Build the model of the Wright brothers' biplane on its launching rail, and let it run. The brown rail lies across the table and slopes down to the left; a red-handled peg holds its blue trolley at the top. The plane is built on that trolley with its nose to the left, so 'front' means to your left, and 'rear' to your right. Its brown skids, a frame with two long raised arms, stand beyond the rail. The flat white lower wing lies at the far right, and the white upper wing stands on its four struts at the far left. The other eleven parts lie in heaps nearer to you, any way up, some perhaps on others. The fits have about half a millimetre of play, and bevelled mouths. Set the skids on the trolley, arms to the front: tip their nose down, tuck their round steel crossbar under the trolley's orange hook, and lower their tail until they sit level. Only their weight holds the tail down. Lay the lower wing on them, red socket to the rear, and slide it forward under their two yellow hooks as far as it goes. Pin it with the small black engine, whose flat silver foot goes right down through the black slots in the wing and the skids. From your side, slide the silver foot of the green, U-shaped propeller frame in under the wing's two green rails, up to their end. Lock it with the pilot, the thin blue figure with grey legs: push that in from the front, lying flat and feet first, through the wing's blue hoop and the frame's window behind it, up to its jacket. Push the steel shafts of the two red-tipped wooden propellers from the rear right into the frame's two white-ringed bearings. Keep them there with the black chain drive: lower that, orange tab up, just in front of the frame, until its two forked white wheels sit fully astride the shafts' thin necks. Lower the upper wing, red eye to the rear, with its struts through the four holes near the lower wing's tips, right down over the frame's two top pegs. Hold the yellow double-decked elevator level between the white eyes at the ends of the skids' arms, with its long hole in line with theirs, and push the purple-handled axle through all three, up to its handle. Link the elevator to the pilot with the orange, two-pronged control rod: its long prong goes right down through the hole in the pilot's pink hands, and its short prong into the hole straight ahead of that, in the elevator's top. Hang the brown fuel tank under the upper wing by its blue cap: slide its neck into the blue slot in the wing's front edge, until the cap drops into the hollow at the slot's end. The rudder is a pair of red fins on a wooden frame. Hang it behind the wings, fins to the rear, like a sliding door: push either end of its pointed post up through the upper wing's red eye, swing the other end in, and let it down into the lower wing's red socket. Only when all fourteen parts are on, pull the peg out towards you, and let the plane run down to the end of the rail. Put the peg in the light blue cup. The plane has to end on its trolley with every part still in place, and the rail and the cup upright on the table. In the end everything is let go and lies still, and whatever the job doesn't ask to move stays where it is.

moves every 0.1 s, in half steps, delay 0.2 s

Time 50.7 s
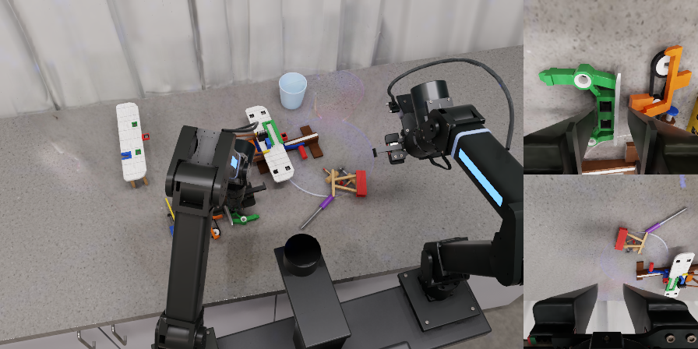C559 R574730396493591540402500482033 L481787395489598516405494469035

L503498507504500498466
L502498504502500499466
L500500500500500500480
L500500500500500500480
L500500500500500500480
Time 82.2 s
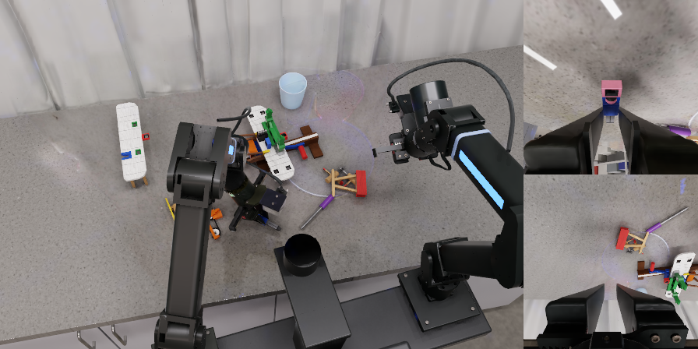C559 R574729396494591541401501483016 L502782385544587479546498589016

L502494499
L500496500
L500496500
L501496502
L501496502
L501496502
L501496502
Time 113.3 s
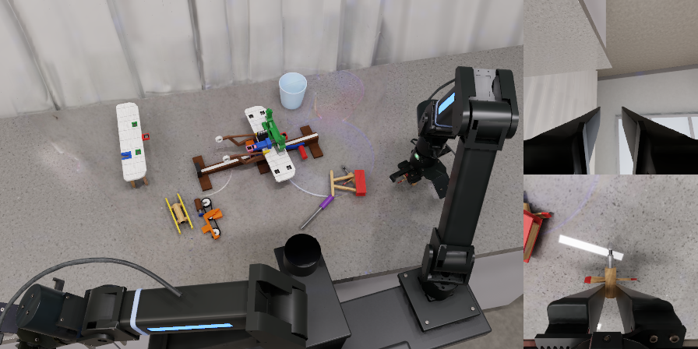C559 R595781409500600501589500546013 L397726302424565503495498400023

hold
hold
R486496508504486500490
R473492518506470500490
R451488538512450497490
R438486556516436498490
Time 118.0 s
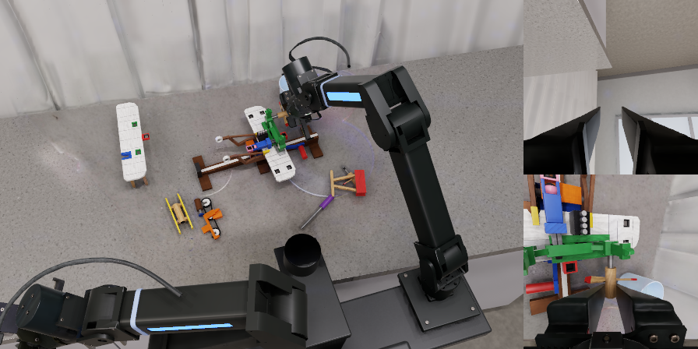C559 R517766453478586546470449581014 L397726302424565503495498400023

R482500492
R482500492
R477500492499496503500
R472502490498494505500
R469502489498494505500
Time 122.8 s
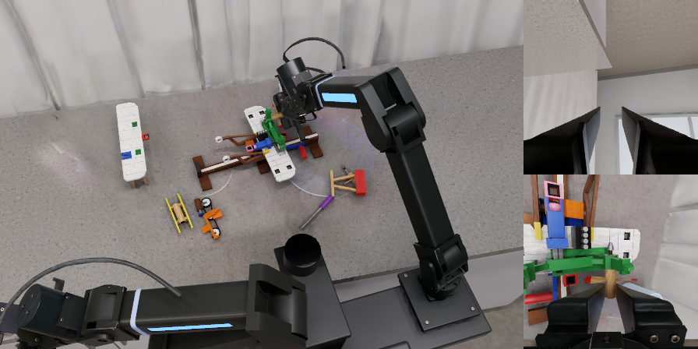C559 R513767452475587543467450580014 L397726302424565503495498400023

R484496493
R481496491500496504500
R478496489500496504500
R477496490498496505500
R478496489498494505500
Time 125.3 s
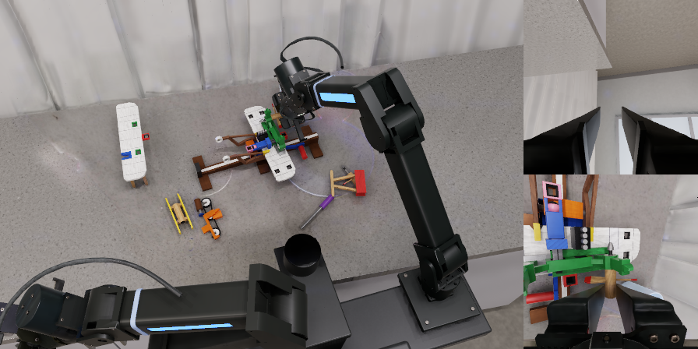C559 R513767452477587543468451581014 L397726302424565503495498400023

R496500500
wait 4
R497500499501500502514
R497500499501498502508
hold
R502504495
R503502497
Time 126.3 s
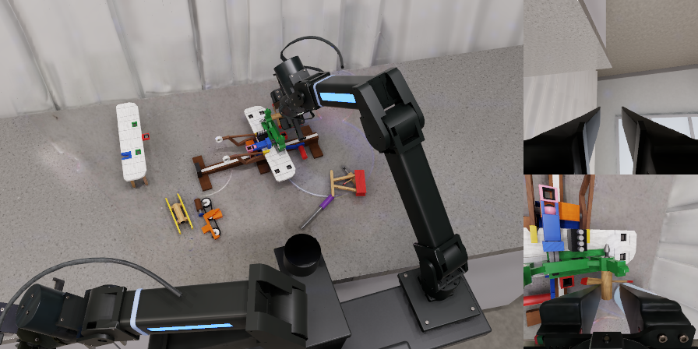C559 R512766452476586544468450580023 L397726302424565503495498400023

R503502497
R503504497
R506488489
R509472481
R522454474500500496500
R536444472501500491500
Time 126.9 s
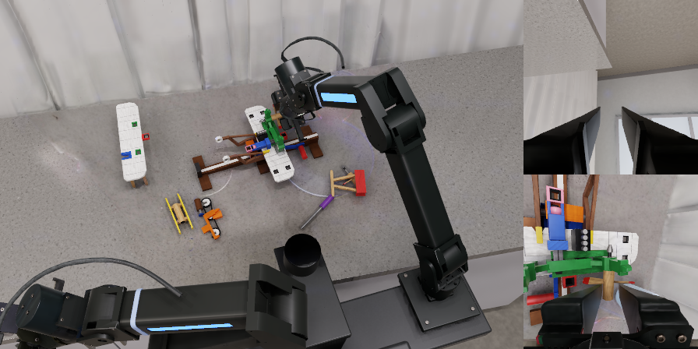C559 R512765451475587543468450581022 L397726302424565503495498400023

R596464469500484468500
R644488460498466449500
R667516449493448440509
R663526444490438439509
R655530436486430445510
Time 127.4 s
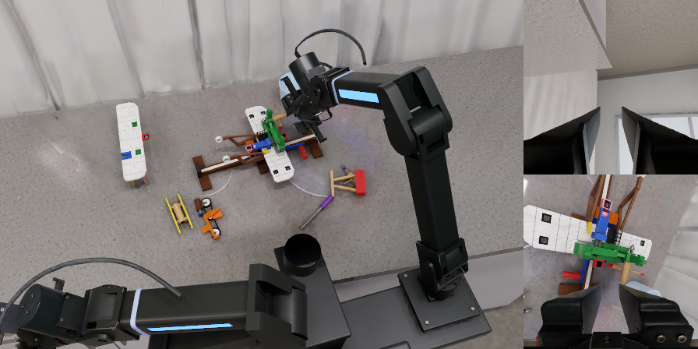C559 R522756437475591533446459573024 L397726302424565503495498400023

R653530431481426449506
R645532426479424459500
R636536420477422464500
R611548433480436472500
R591558448485450478500
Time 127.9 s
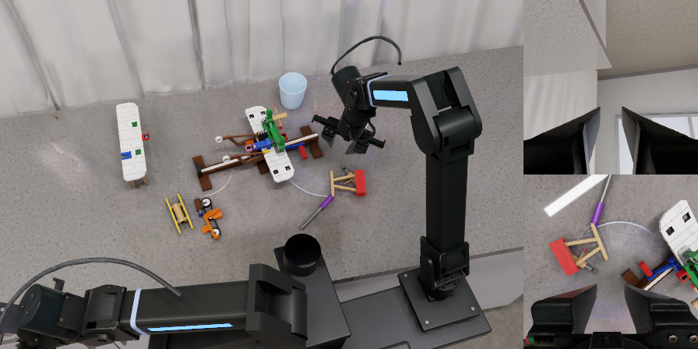C559 R550764418489599507406487531036 L397726302424565503495498400023

R564558476493472483500
R544554497500488485500
R532530510505498485500
R534512510505502485500
R534502510505502485500
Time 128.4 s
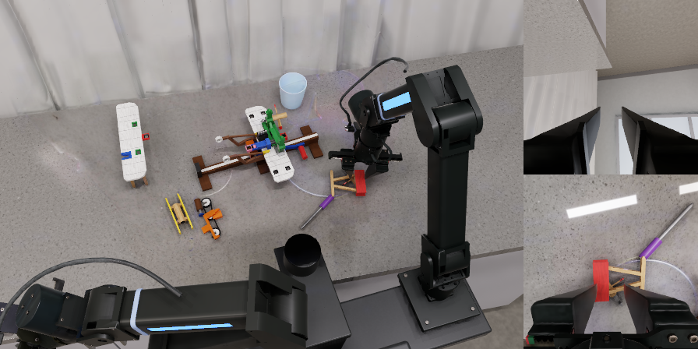C559 R559776408493600495400493503036 L397726302424565503495498400023

R535502507503504486500
R537502506503504486500
R537500506503504486500
R530500505503502486500
R519500503503500490500
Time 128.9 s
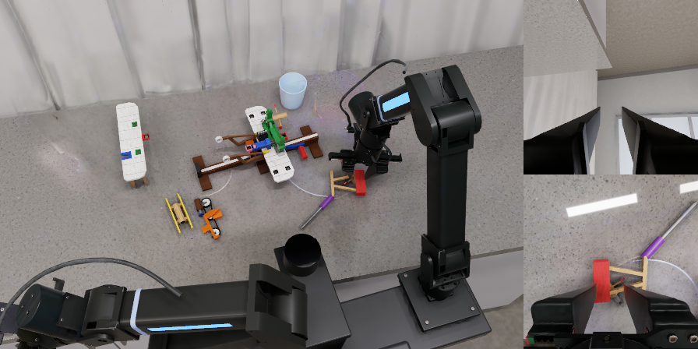C559 R560777409494600496400494503036 L397726302424565503495498400023

R512500502
R505498502
R503498503
hold
hold
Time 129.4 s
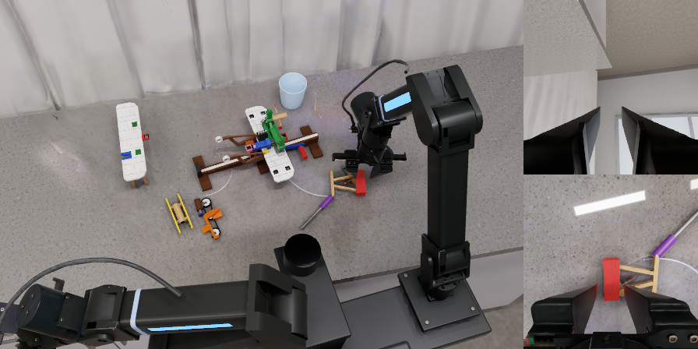C559 R563777409499600497400499503036 L397726302424565503495498400023

hold
R499504503494500496500
R497510503489500494500
R495518498484498492500
R497520493482498492500
R499524492489500494500
R503528490494502496500
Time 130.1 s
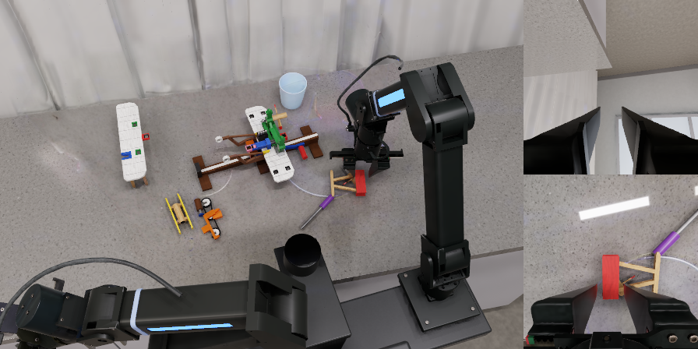C559 R562779411503599490400503502036 L397726302424565503495498400023

R501528491
R500526494
R500516494
R500510494
R500506496
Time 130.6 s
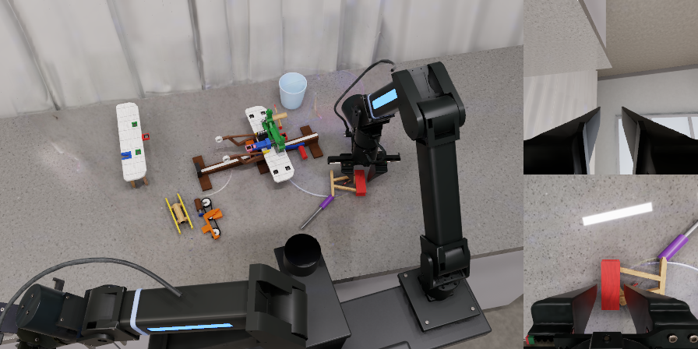C559 R563783410504599488400505502036 L397726302424565503495498400023

R500504496
R500504494498500501465
R500504496498500501465
R500504496498500501478
R500504496498500501478
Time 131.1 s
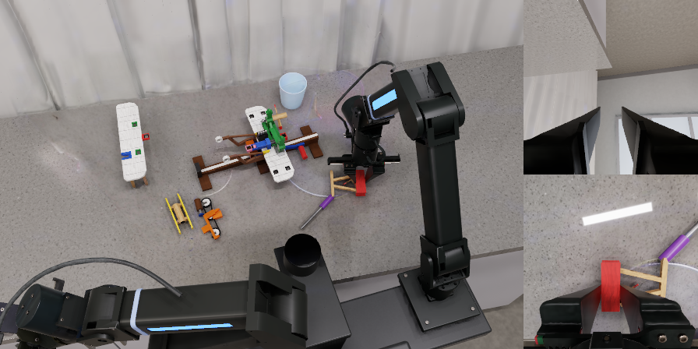C559 R563784410504599488400505502024 L397726302424565503495498400023

R498504496498500501478
R498490496
R501476497
R500456496
R498442501
R499460503
R498482501
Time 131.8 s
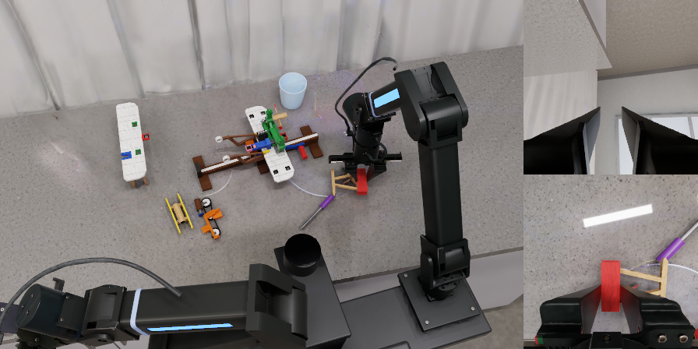C559 R563779409505599487400505502024 L397726302424565503495498400023

R500494500
R498494501
R498494501
R498494501
R499496503
R499496503
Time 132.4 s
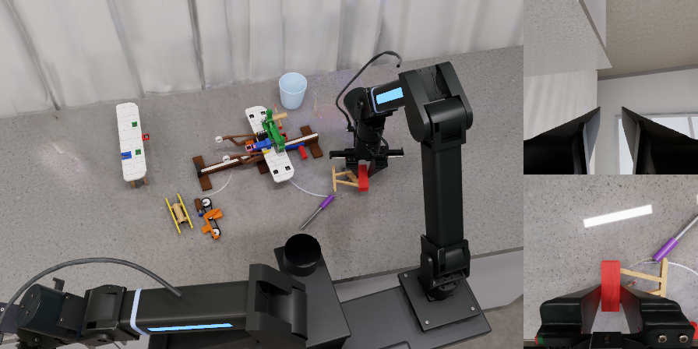C559 R563776409505599487400505502024 L397726302424565503495498400023

hold
hold
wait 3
R523498504499504498490
R546496507499506498490
R583494507498510496490
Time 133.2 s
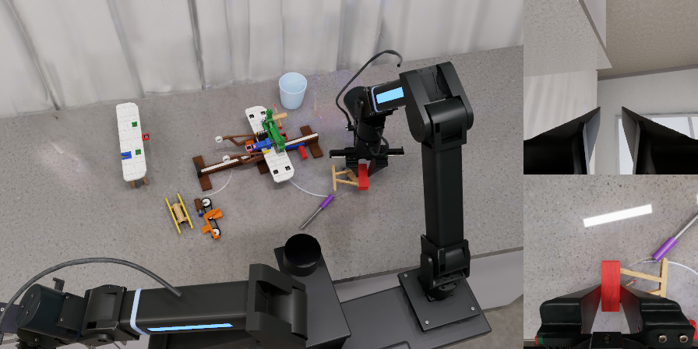C559 R563776409504599487400505502024 L397726302424565503495498400023

R604492505498512494490
R621494496497512493490
R627498487495512493490
R612516482495510493490
R596530480496510495490
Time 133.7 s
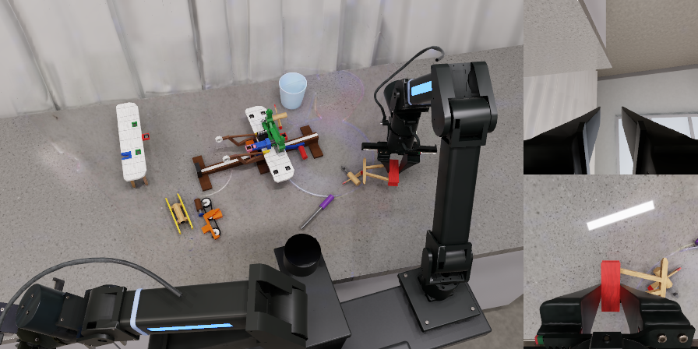C559 R585774411504599486401506514024 L397726302424565503495498400023

R552550485
R521562493
R502554499
R499540503
R501520502
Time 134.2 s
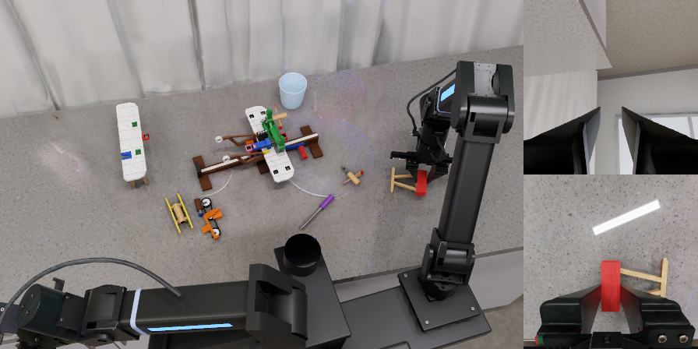C559 R600783408506598483402509520024 L397726302424565503495498400023

R500510500
hold
R499504498
hold
hold
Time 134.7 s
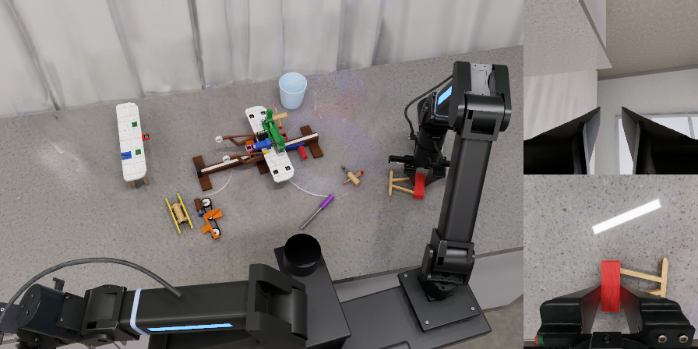C559 R600786408506598484402509519024 L397726302424565503495498400023

hold
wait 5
R502500499500500500514
R500500500500500500508
R500500500500500500505
hold
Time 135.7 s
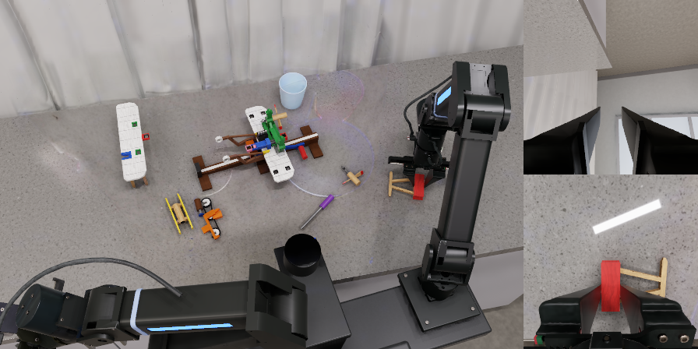C559 R600786408506598483402509519029 L397726302424565503495498400023

hold
hold
hold
R500482504
R499464507
R488442513505494502500
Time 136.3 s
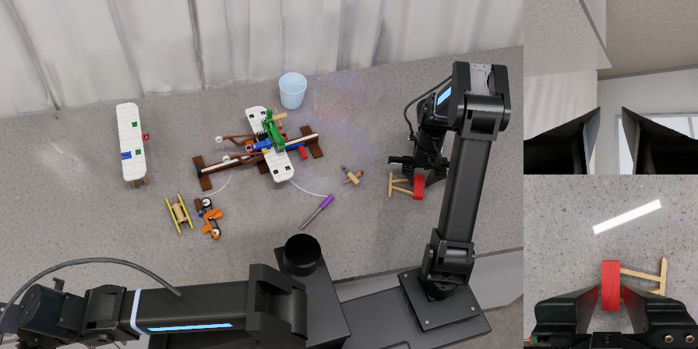C559 R600786408506598483402509519031 L397726302424565503495498400023

R478434515510490504500
R443460515527468513500
R412488512543448521500
R397504512554436526500
R399500518559432523500
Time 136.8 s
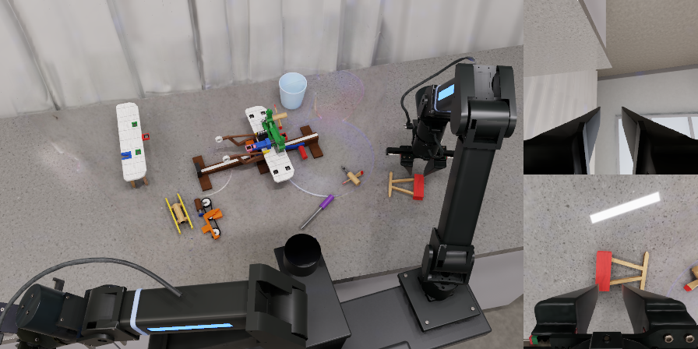C559 R594776409504600494400504508031 L397726302424565503495498400023

R405494511560434519500
R405488506560436519500
R419492509552446516500
R430498514544456512500
R452512524529474508500
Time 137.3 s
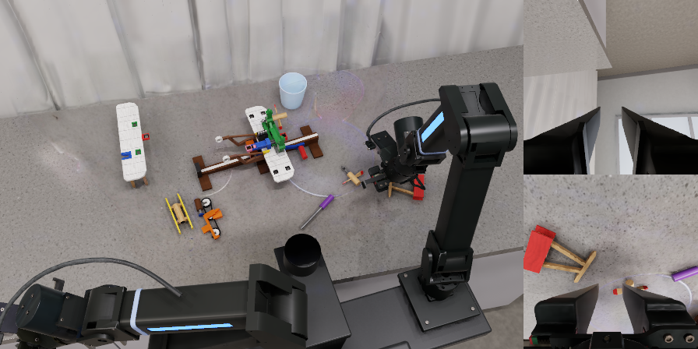C559 R571778406480592533411497454031 L397726302424565503495498400023

R467526531515488505500
R483516527508496503500
R490500517507498501500
R495494509
R496494506
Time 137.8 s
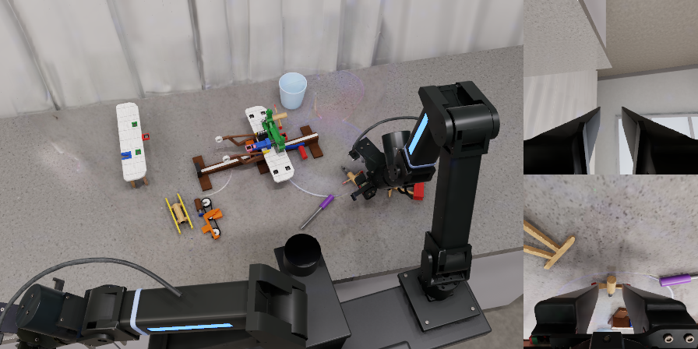C559 R564783409474588539417500444031 L397726302424565503495498400023

R498496505
R496496506
R497496503
R497496503
R496498502
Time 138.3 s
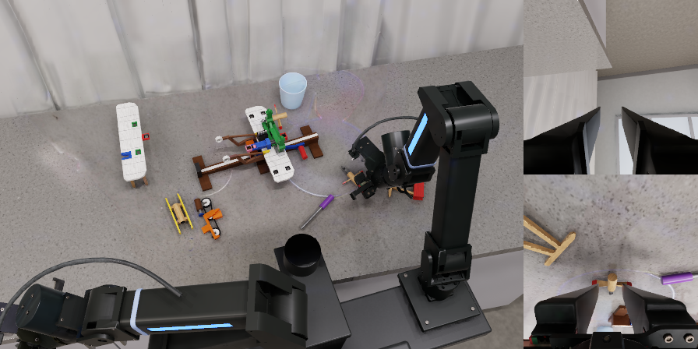C559 R564782410474587541417501444031 L397726302424565503495498400023

hold
hold
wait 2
R495508504493500499500
R490518508486502497500
R490526508488502498500
